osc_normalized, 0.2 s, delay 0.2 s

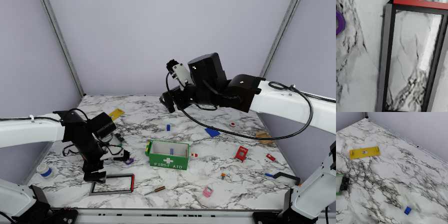R 303 -19 321, 69 56 -46, 66 -75 6, 95. L 156 235 77, 2 -12 -99, -98 -19 0, 95. Camera -175 -1 643, 76 0 -65, 1 -100 1

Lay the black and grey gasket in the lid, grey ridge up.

[-0.046, -0.146, 0.017, -0.015, 0.027, -0.007, -1.00, -0.028, -0.050, -0.029, 0.026, -0.001, -0.044, -1.00]
